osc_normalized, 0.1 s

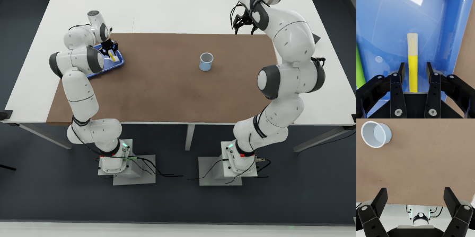R 540 -367 347, -6 3 -100, 3 -100 -3, 88. L 686 497 20, 0 0 -100, 51 -86 0, 42. Camera -318 -5 1105, 41 0 -91, 0 -100 0

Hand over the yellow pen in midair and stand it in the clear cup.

[0.000, 0.000, 0.000, 0.000, 0.000, 0.000, -1.00, -0.002, 0.000, 0.005, 0.000, 0.000, 0.000, 0.03]
